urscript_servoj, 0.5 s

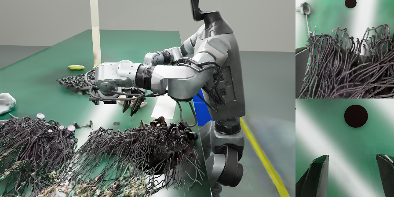R joints -61 -34 51 -5 59 57 -3, 292 0 35, 34 49 -80, 81 -59 -2, 39. L joints -47 81 -27 6 -40 20 -74, 287 185 152, 16 -70 -70, -97 -24 1, 82. Camera 32 901 468, 19 -91 -37, -98 -20 0
servoj([-1.0676, -0.5988, 0.8842, -0.0807, 1.0382, 0.9888, -0.0526]) # right
rq_move(133) # right
servoj([-0.8149, 1.4153, -0.4686, 0.1105, -0.6925, 0.3447, -1.2969]) # left
rq_move(0) # left

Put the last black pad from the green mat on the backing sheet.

servoj([-1.1334, -0.5051, 0.9347, 0.0962, 0.9409, 0.8869, 0.0431]) # right
rq_move(129) # right
